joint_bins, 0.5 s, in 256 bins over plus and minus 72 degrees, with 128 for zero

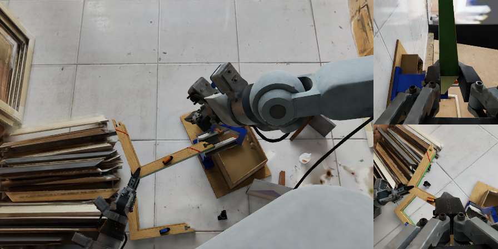R joints 19 17 -77 130 109 -25 33, 397 -143 368, 44 35 -83, 41 -90 -16, 0. L joints 65 -68 6 -59 -92 19 49, 400 15 157, 64 -77 1, 0 0 100, 20. Camera 105 27 1190, 32 -18 -93, -50 -87 0

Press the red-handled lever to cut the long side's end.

129 96 126 129 91 121 85 0 122 121 130 138 130 126 129 0
